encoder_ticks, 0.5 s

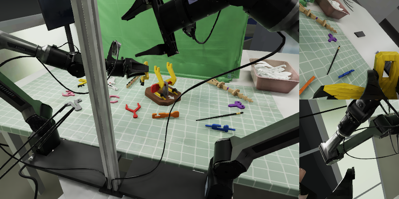R joints 88 51 -78 -4 58 104, 24 -46 423, 5 89 -46, -24 -43 -87, 80. L joints -52 64 -31 18 -19 -59, 211 -1 257, 53 -83 -16, -58 -50 65, 26. Camera -390 -207 531, 81 25 -54, 29 -96 0
3044,2626,1161,2006,2707,3230,80,1462,2776,1692,2256,1828,1378,26

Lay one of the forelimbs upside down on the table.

3044,2626,1157,2002,2711,3230,80,1397,2719,1713,2291,1697,1381,0
